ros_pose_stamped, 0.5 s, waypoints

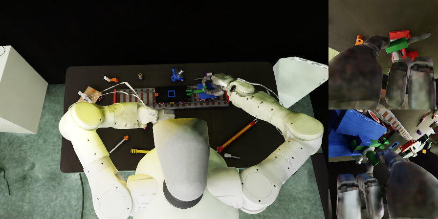R 503 -170 124, 1 64 -77, -100 1 -1, 12, tips -28 -87 195, -25 -103 195, -15 -76 100, 4 -80 92, 22 -87 79. L 323 16 66, -1 -13 -99, 13 -98 13, 16, tips -31 92 191, -30 115 191, -12 79 97, 5 80 91, 24 86 80. Camera 3 52 1301, 32 -1 -95, -7 -100 -1
right_pose: {position: {x: 0.5029, y: -0.1697, z: 0.1235}, orientation: {x: -0.662, y: 0.667, z: 0.237, w: 0.244}}
right_gripper: {position: 0.0122}
right_thumb: {thumb_x: -0.0280, thumb_y: -0.0866, thumb_z: 0.1946}
right_index: {index_x: -0.0255, index_y: -0.1032, index_z: 0.1951}
right_middle: {middle_x: -0.0154, middle_y: -0.0756, middle_z: 0.0995}
right_ring: {ring_x: 0.0037, ring_y: -0.0802, ring_z: 0.0922}
right_little: {little_x: 0.0221, little_y: -0.0871, little_z: 0.0790}
left_pose: {position: {x: 0.3225, y: 0.0161, z: 0.0655}, orientation: {x: 0.996, y: 0.062, z: -0.011, w: 0.064}}
left_gripper: {position: 0.0157}
left_thumb: {thumb_x: -0.0305, thumb_y: 0.0917, thumb_z: 0.1914}
left_index: {index_x: -0.0303, index_y: 0.1149, index_z: 0.1911}
left_middle: {middle_x: -0.0122, middle_y: 0.0791, middle_z: 0.0974}
left_ring: {ring_x: 0.0053, ring_y: 0.0803, ring_z: 0.0912}
left_little: {little_x: 0.0245, little_y: 0.0856, little_z: 0.0804}

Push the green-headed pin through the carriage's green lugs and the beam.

right_pose: {position: {x: 0.5031, y: -0.1700, z: 0.1236}, orientation: {x: -0.662, y: 0.668, z: 0.236, w: 0.245}}
right_gripper: {position: 0.0000}
right_thumb: {thumb_x: -0.0284, thumb_y: -0.0857, thumb_z: 0.1951}
right_index: {index_x: -0.0256, index_y: -0.1036, index_z: 0.1953}
left_pose: {position: {x: 0.3331, y: -0.0064, z: 0.0722}, orientation: {x: 0.994, y: 0.074, z: -0.016, w: 0.082}}
left_gripper: {position: 0.0000}
left_index: {index_x: -0.0304, index_y: 0.1150, index_z: 0.1911}
